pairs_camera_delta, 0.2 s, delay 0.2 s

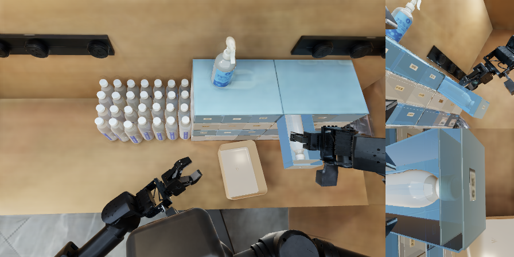R 386 25 766, -6 -13 99, -100 1 -6, 61. L 11 129 749, 80 -60 7, 38 59 71, 88. Camera 1029, 4 -34 -94

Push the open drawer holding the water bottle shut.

R: position x=+9 y=+75 z=-61 rotation rx=-5.6 ry=+1.1 rz=+0.0 grip=-1 | L: rotation rx=-0.1 ry=-0.1 rz=+0.0 grip=+1
